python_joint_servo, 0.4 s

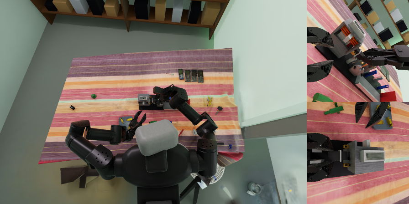R joints -33 -23 44 -99 20 48 74, 448 -21 101, 3 51 -86, 100 -7 -1, 25. L joints -64 55 -130 -121 39 0 58, 347 88 92, 79 -44 -43, -61 -67 -42, 32. Camera 66 0 1286, 30 0 -96, -5 -100 -2
right.servo_j([-0.583, -0.400, 0.772, -1.726, 0.349, 0.845, 1.285])
right.gripper.move(0.025)
left.servo_j([-1.110, 0.959, -2.268, -2.120, 0.678, -0.007, 1.005])
left.gripper.move(0.032)

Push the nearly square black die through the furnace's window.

right.servo_j([-0.591, -0.381, 0.782, -1.720, 0.355, 0.857, 1.283])
right.gripper.move(0.000)
left.gripper.move(0.033)
